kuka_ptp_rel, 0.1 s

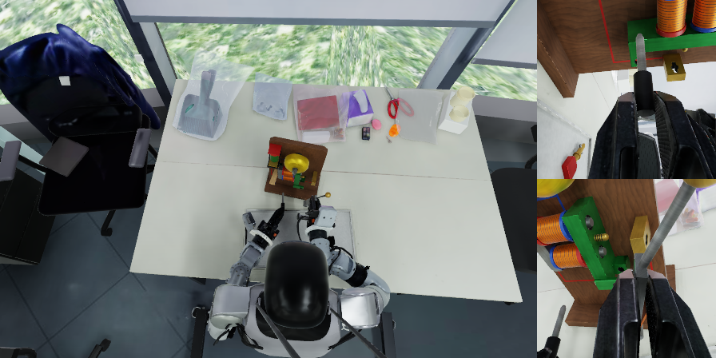R joints -27 -30 41 -47 53 20 -70, 299 -64 171, 98 5 -18, 1 -97 -25, 6. L joints 5 13 -14 -27 -92 13 8, 281 29 112, 86 -51 -1, -5 -11 99, 12. Camera -33 51 1038, 41 2 -91, 4 -100 -1

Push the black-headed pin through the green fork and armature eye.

R: GRIP(0.0)
L: PTP_REL {A1 -0.67, A2 -0.50, A3 0.10, A4 0.85, A5 0.80, A6 -0.19, A7 -0.19}
L: GRIP(0.0)
